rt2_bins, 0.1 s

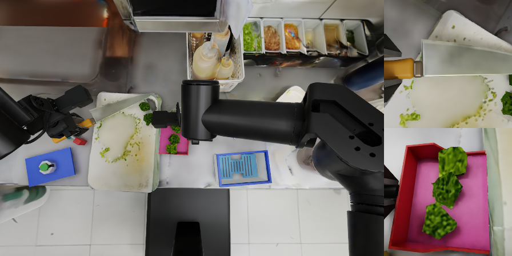R 351 -26 32, -26 -2 -96, 96 -3 -26, 18. L 385 352 93, 4 -6 -100, -86 -52 0, 29. Camera 293 -6 707, 14 -1 -99, 0 -100 1

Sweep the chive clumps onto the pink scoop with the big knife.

0 128 128 128 128 128 128 255 131 130 127 127 128 126 211
